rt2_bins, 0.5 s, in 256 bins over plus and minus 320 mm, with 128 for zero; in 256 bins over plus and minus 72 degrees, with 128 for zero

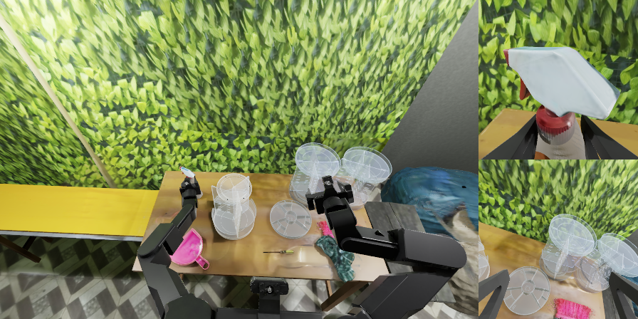R 426 -213 498, 94 1 -35, 12 -95 30, 99. L 701 367 174, 99 17 -2, 17 -99 0, 42. Camera -68 61 1170, 68 3 -73, 4 -100 -1

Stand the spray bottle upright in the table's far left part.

0 128 128 128 128 128 128 2 128 128 128 128 128 128 255
